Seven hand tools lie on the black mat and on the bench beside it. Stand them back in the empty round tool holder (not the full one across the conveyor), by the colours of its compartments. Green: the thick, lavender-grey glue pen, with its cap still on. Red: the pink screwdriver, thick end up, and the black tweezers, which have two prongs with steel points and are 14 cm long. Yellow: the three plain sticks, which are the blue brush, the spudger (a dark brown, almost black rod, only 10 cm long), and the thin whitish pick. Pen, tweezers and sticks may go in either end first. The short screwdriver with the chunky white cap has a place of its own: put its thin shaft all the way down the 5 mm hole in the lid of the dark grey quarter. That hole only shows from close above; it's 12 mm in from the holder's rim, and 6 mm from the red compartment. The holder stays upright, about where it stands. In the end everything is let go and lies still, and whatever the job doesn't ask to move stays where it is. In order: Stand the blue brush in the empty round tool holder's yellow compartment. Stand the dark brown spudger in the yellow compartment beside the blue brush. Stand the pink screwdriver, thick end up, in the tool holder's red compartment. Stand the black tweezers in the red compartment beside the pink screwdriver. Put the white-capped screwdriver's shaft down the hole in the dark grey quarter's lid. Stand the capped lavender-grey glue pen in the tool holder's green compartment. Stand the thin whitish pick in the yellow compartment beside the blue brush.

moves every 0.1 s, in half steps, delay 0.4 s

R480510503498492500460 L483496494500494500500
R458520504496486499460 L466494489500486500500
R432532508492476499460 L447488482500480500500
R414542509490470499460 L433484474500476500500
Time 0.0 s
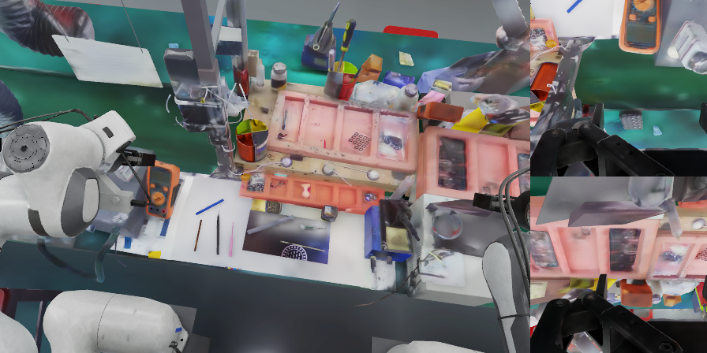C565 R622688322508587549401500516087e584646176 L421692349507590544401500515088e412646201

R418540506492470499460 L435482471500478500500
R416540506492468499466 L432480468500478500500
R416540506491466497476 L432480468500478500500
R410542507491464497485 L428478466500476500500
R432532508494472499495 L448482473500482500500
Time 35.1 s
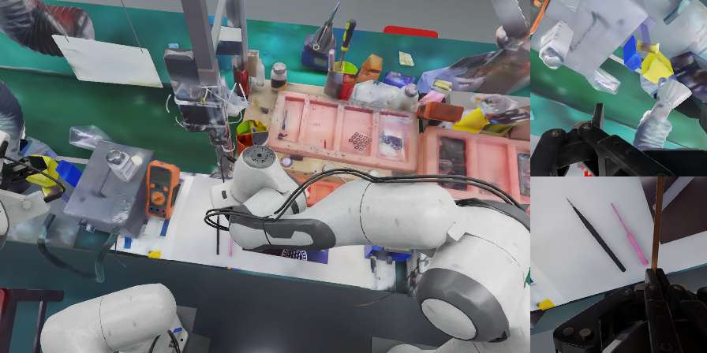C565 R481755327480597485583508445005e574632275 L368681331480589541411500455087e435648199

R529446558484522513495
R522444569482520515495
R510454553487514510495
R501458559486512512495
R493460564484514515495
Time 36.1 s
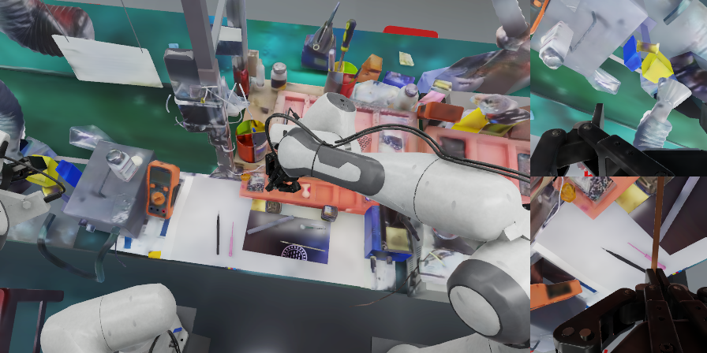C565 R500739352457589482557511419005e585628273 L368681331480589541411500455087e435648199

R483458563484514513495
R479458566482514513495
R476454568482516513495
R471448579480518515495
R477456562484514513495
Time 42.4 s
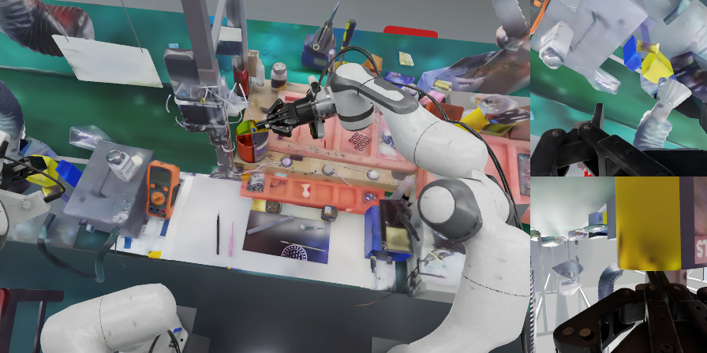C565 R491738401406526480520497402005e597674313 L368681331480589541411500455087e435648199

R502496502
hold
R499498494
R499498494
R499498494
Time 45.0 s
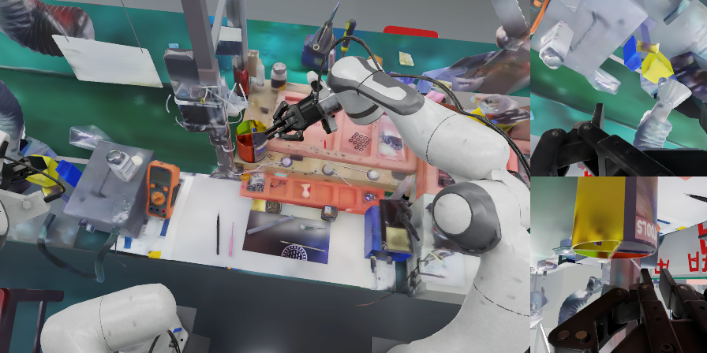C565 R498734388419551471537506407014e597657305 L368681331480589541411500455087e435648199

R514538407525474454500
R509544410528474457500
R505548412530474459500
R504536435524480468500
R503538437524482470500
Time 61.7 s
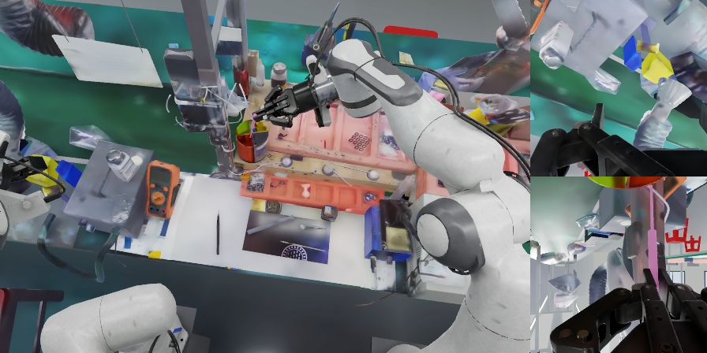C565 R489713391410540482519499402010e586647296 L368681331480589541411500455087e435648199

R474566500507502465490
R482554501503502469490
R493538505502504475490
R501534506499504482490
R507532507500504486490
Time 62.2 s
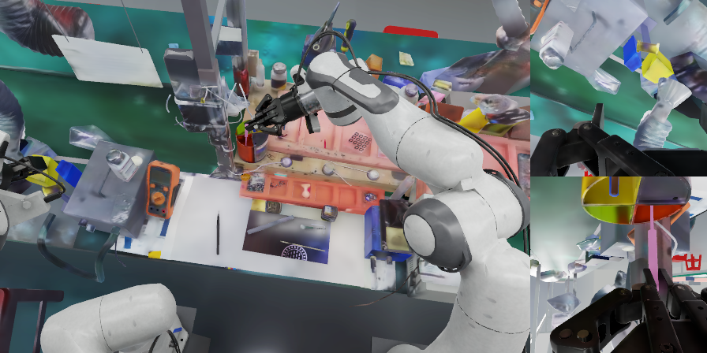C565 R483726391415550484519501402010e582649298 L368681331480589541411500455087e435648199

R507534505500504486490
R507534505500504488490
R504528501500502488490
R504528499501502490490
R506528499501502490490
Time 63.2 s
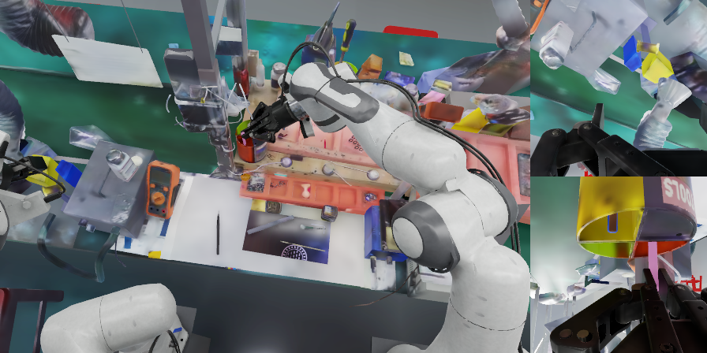C565 R481735391420558485519500402010e578651299 L368681331480589541411500455087e435648199

R506512499503502491490
R504510499501500492490
R503506495499500494490
R504502497
hold
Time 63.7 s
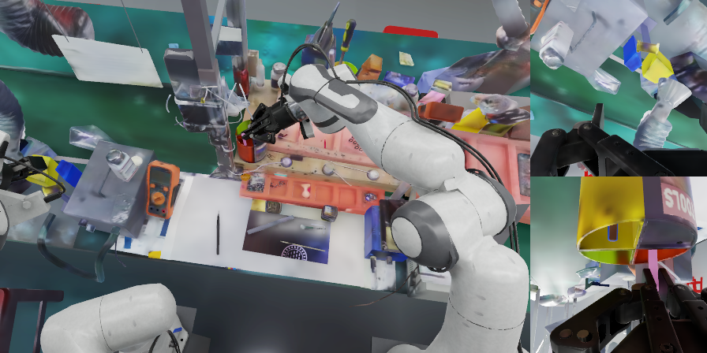C565 R481736391421559485518500402010e577652299 L368681331480589541411500455087e435648199

R504496499
R502496500
R502496498
R500496498
R500496498
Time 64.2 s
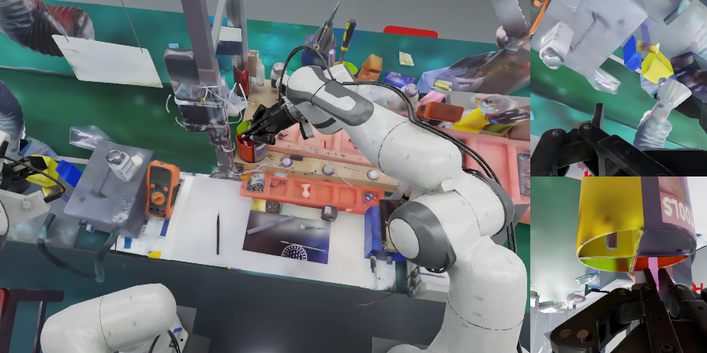C565 R482738391423562485518500402010e577652299 L368681331480589541411500455087e435648199

R500496498
hold
hold
hold
hold
hold
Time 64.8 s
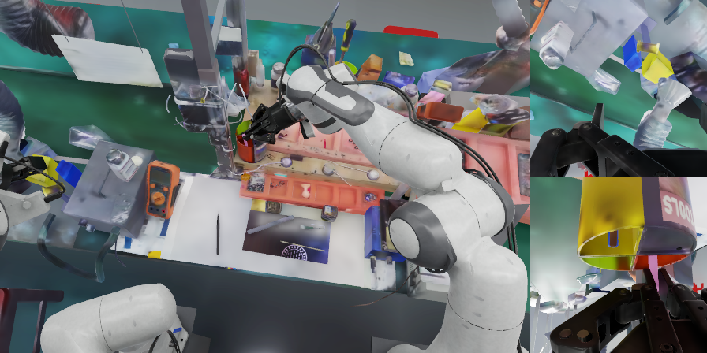C565 R482737391423562486518500402010e577652299 L368681331480589541411500455087e435648199

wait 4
R500500498500500500514
R500498498500500500509
R500498498500500500509
hold
R513488494502498498500
R527478490501496494500
R539480466506486485500
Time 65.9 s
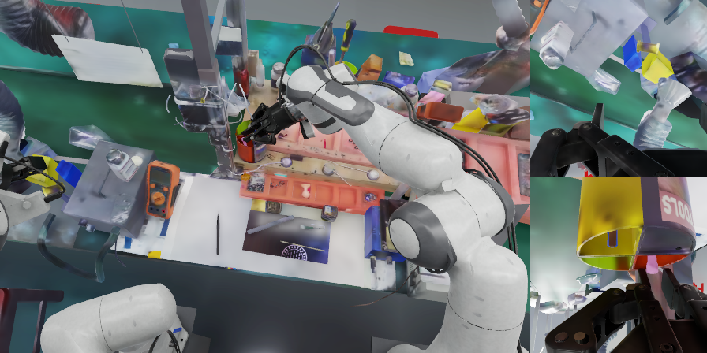C565 R482737391423562486518500402019e577652299 L368681331480589541411500455087e435648199

R548484444511480476500
R551494424516474469500
R551500409517470467500
R538502428515478476500
R537506426517476475500
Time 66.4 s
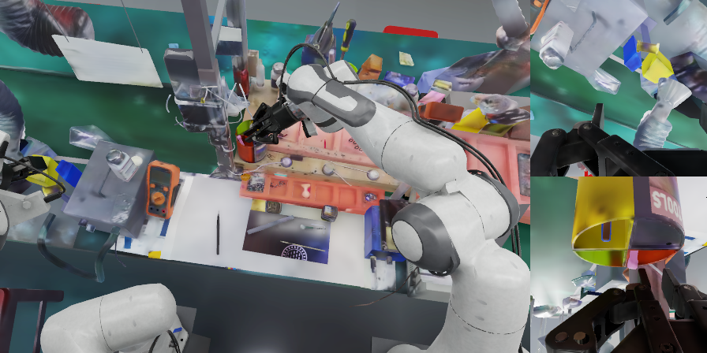C565 R484736389426565484522501402019e577649297 L368681331480589541411500455087e435648199

R541512423520474473500
R536512440519478479500
R531514437523476478500
R532516431527472478500
R526514446524476482500
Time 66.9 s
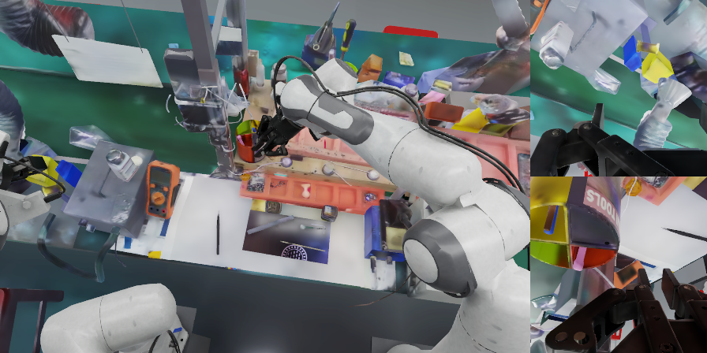C565 R491735375442579479537503407019e577640288 L368681331480589541411500455087e435648199

R523516438528474482500
R523520434529472479500
R518518447526476484500
R511522440528474484500
R508526434530472483500
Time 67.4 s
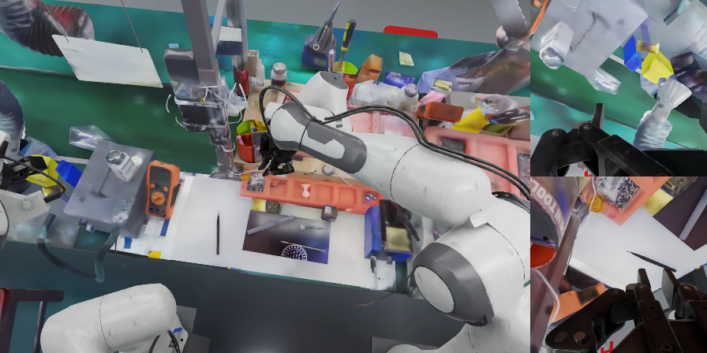C565 R496738362458589480551505414019e577633278 L368681331480589541411500455087e435648199

R506522445526476486500
R495528438526474486500
R489532437526474486500
R486532444525476488500
R473536439525476488500
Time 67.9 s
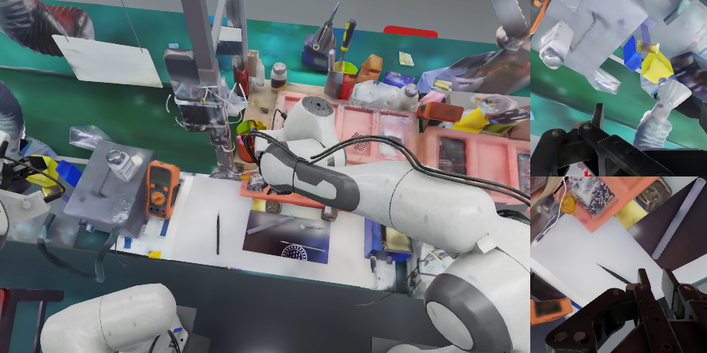C565 R499743349473596488565509424019e577628269 L368681331480589541411500455087e435648199

R467538440527474488500
R464534449525476490500
R454536448525476490500
R448538449527474490500
R449532459523476493500
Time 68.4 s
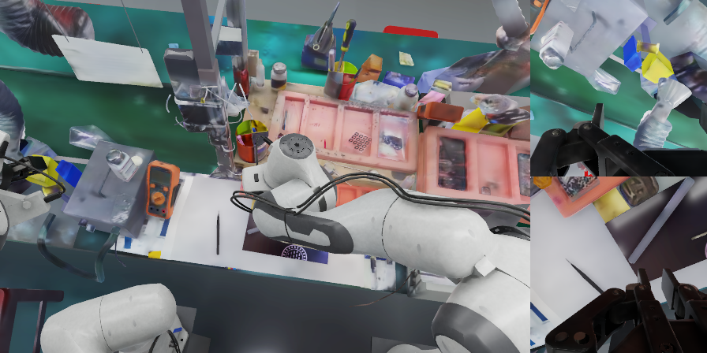C565 R498750337485599498578511438019e575626262 L368681331480589541411500455087e435648199

R440536460523474494500
R432542464525472494500
R436540475522476497500
R427546470522474497500
R421546471522472497500
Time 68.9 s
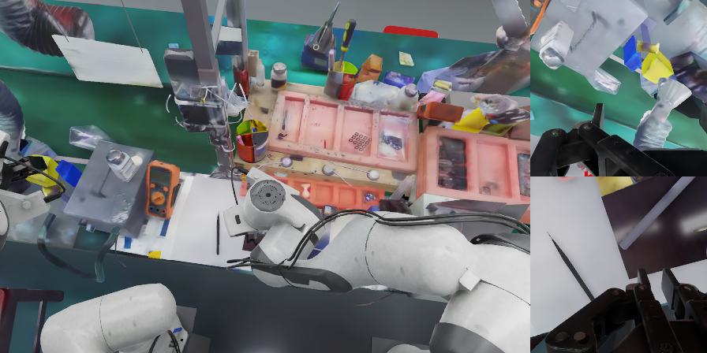C565 R492757325493599512589511455019e572626259 L368681331480589541411500455087e435648199

R426540481520476497500
R416542480522474497500
R412542483522474499500
R415540486520476499500
R419540488518480501500
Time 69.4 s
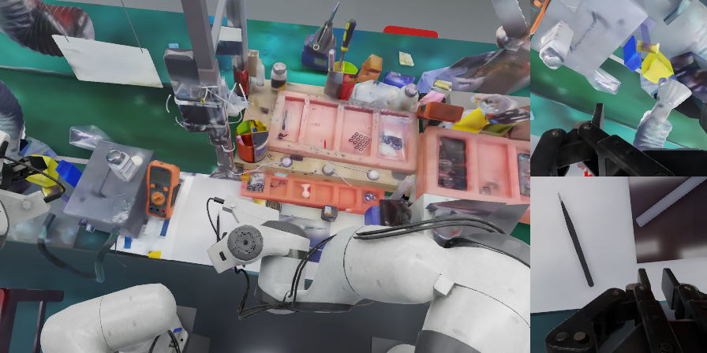C565 R484764316496596526596511474019e566628259 L368681331480589541411500455087e435648199

R428534493514482502500
R435530498512484502500
R441526501510488502500
R448522506509490503500
R454520505509492503500
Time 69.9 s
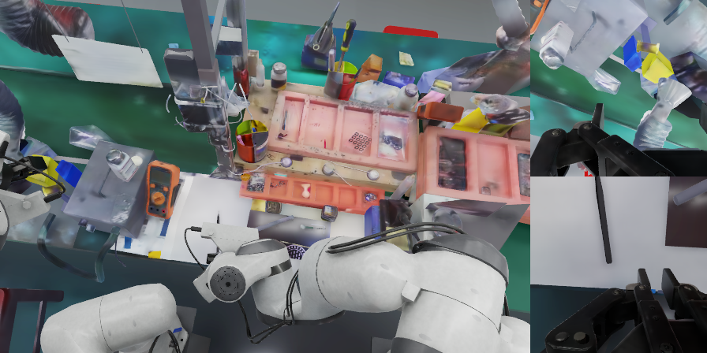C565 R474769310494592538599510491019e558631259 L368681331480589541411500455087e435648199

R456520505507494503500
R458518504507494503500
R458518504506494501500
R458518504506494501500
R465516507504496501500
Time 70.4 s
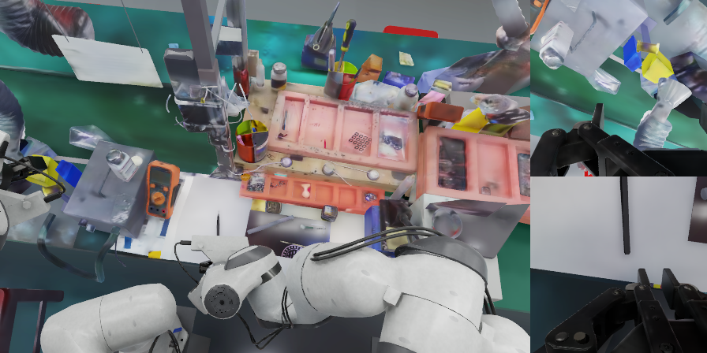C565 R469772308491590544599510500019e554634259 L368681331480589541411500455087e435648199

R469514511
R473512512
R474510514
R475510512
R475510512
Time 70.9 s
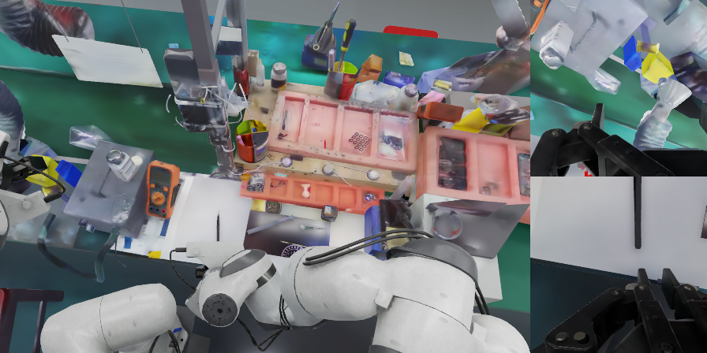C565 R466773306489588546599510504019e552635258 L368681331480589541411500455087e435648199

R479510509
R485508506
R490506503
hold
hold
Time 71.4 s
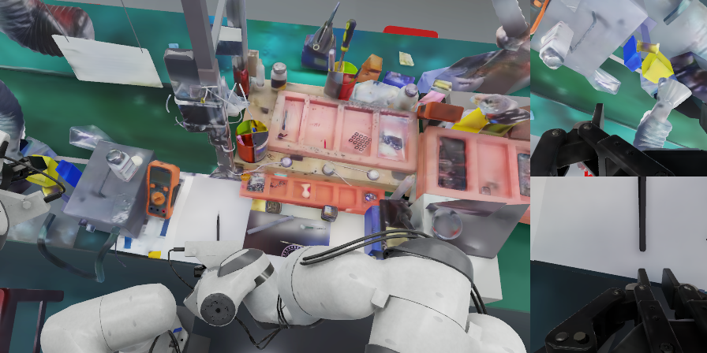C565 R464774307489588546599511504019e550636259 L368681331480589541411500455087e435648199

R504496499
R504496499
R504496499
R504496499
R504496499
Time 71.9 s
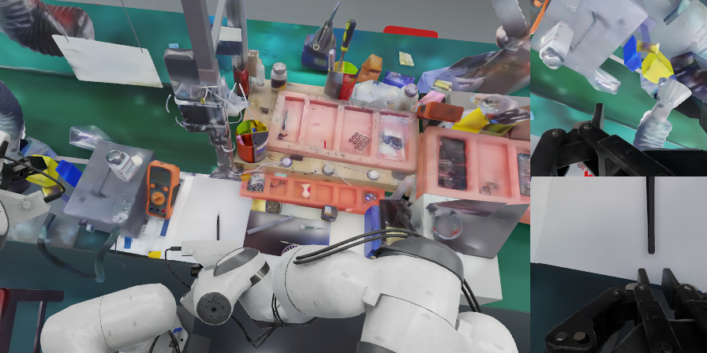C565 R462775308488588546599511504019e548638259 L368681331480589541411500455087e435648199

R504496499
R504496499
R504496499
R504496499
R504496499
R504496499
R506496499
R506498497
R506500497
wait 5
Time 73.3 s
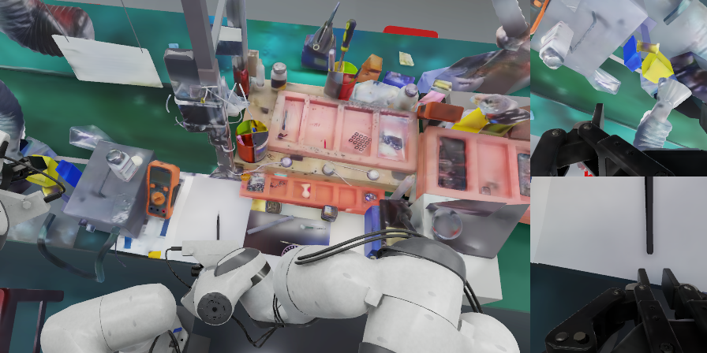C565 R463775308488588546599511504019e549637259 L368681331480589541411500455087e435648199

R499500506
R498502512
R497502519500500498500
R495504523
R494506525499500496500
R492506527
R490508526499498494500
R488512526497496494500
R488516526497498492500
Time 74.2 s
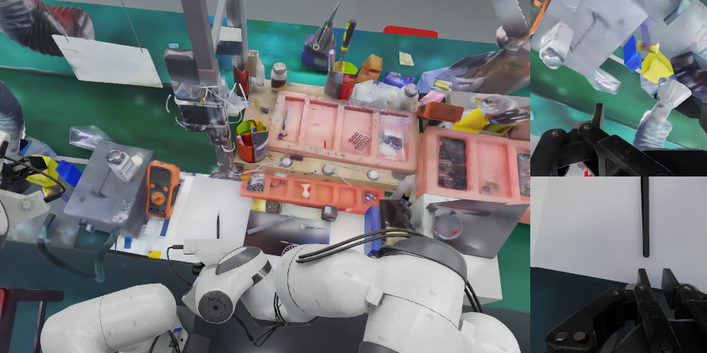C565 R464775309489588547599511503019e549637259 L368681331480589541411500455087e435648199

R487518524497498492500
R485522524497498492500
R483524523495498493500
R483524523495498493500
R483524525495498493500
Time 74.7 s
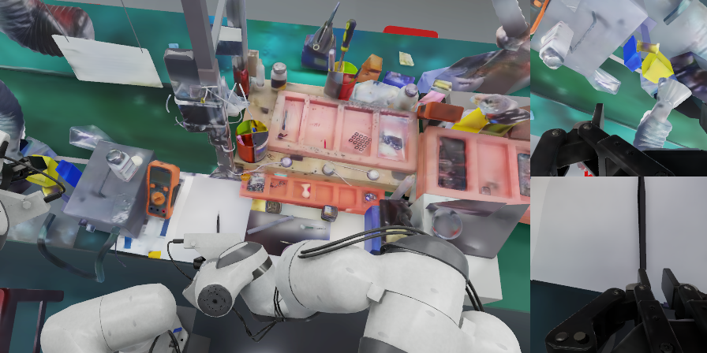C565 R464774313490587548600509503019e549637260 L368681331480589541411500455087e435648199

R483522521495498493500
R483526519495498493500
R484528516495498493500
R484530516495498493500
R484532516495498491500
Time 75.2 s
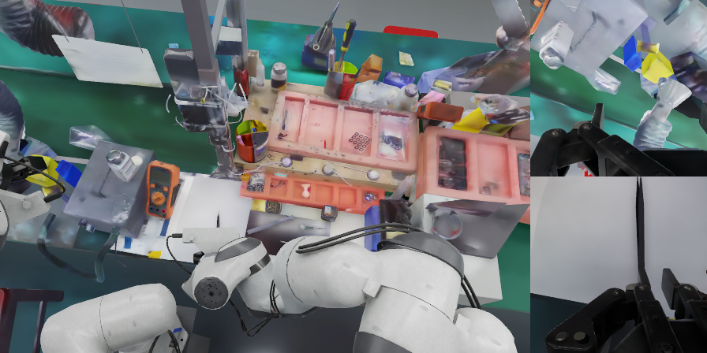C565 R464775317493588548600506503019e548638262 L368681331480589541411500455087e435648199

R484532516495498491500
R484534513493498493500
R483536507493498493500
R484540504493498493500
R484534502495498495500
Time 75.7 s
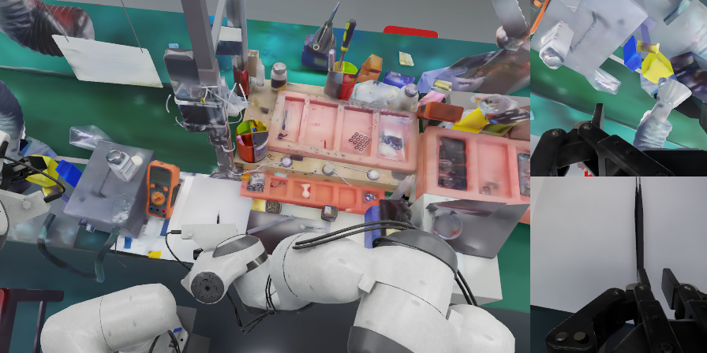C565 R464776320496588548600503503019e547640263 L368681331480589541411500455087e435648199

R484532502495498497500
R486528502495498497500
R486526502495498497500
R484526502
R484526502
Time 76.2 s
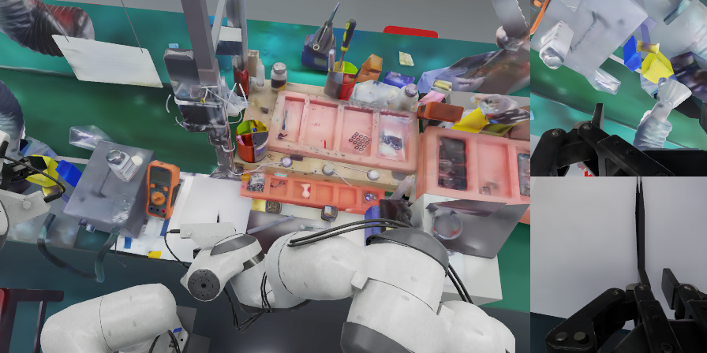C565 R464779320498588547600501503019e545642265 L368681331480589541411500455087e435648199

R484526502
R486524502
R486522502
R486520502
R484518502
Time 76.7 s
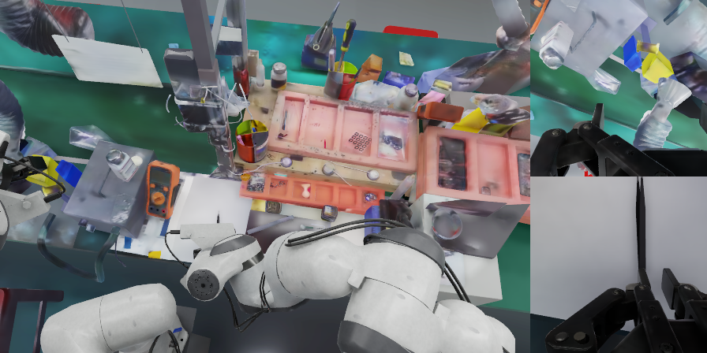C565 R464781320498588547600500503019e545643265 L368681331480589541411500455087e435648199

R484518502
R486516502
R492514501
R496508503
hold
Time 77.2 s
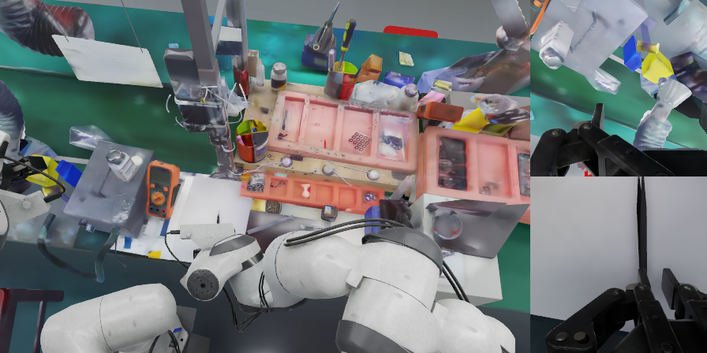C565 R464782321498588547600500503019e544644266 L368681331480589541411500455087e435648199

R500500500
hold
hold
hold
hold
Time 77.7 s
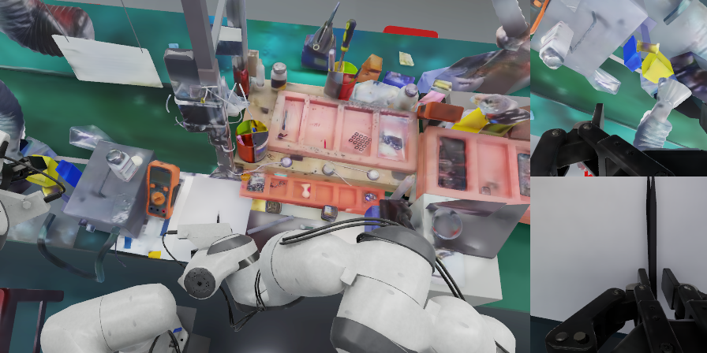C565 R462783321499589546600500504019e543646267 L368681331480589541411500455087e435648199

hold
R504500497500500500481
R504500497500500500481
R504500497500500500484
R504500499500500500493
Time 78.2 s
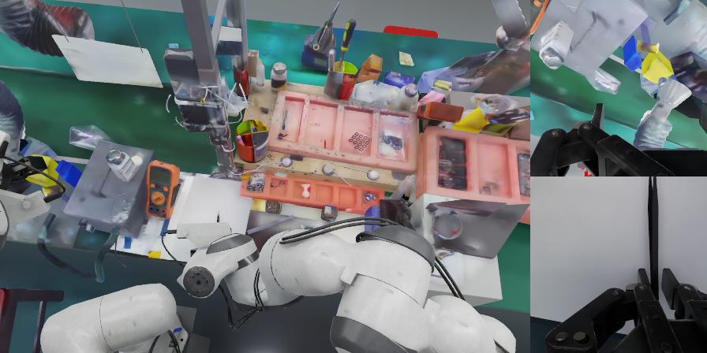C565 R461783321499589545600500504019e542646267 L368681331480589541411500455087e435648199

R504498499500500500493
R504498499500500500493
R510476499498504500493
R514454498494506501493
R530432496484516502493
R542416496476522504493
R556406496471528506493
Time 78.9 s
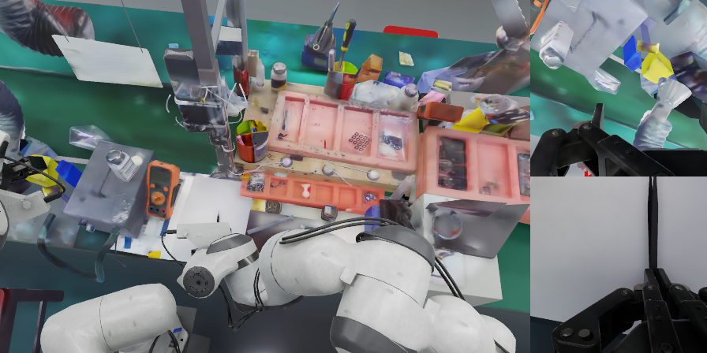C565 R461783321499589545600500504007e543646267 L368681331480589541411500455087e435648199

R564406497469532507493
R570410494467532509493
R569414490465534511493
R569418488466534513493
R569420490468534515493
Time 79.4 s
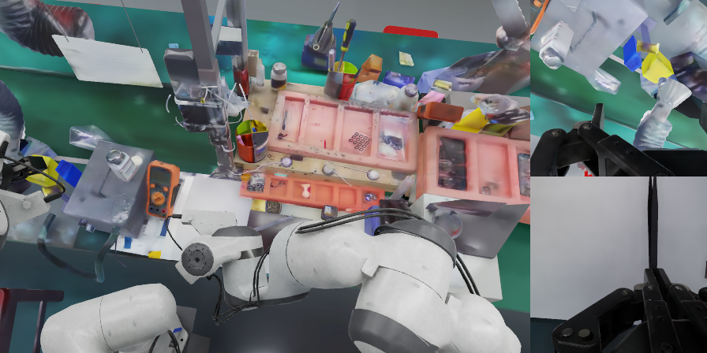C565 R466775321502595532600501490007e550641268 L368681331480589541411500455087e435648199

R568422494468534517493
R566422496470534519493
R563422505471532521493
R560420509471532521493
R556420520471532523493
